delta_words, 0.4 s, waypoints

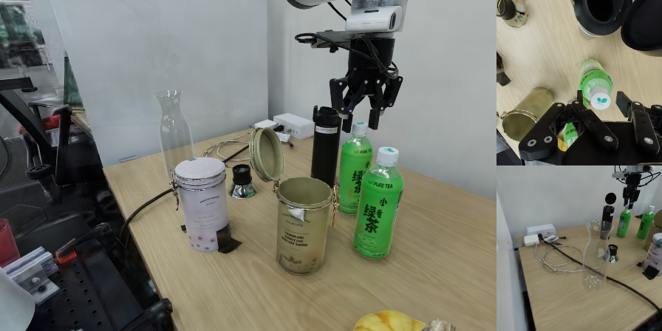R 218 191 543, -2 100 -2, 97 3 22, 56. Camera 394, -2 44 90, 100 5 0

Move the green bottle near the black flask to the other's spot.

R right 1 down 4 away 1 tipaway 1 ccw 1 tipright 1 close 56
